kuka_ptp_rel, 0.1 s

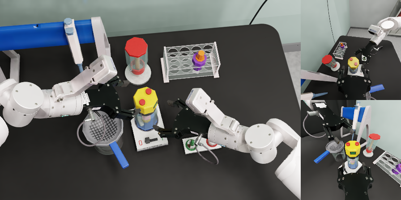R joints 39 52 -59 -93 51 13 21, 506 -95 125, 51 75 -42, 82 -57 -2, 71. L joints -103 31 126 -78 -86 1 -30, 531 -6 210, 23 -80 -55, -97 -26 -2, 70. Camera 179 -19 1007, 39 -4 -92, -11 -99 0

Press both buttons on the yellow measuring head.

R: PTP_REL {A1 5.89, A2 -1.75, A3 0.80, A4 -1.44, A5 2.14, A6 11.57, A7 -0.92}
R: GRIP(70.8)
L: PTP_REL {A1 0.16, A2 6.32, A3 -0.77, A4 -5.98, A5 1.82, A6 1.62, A7 5.05}
L: GRIP(71.2)
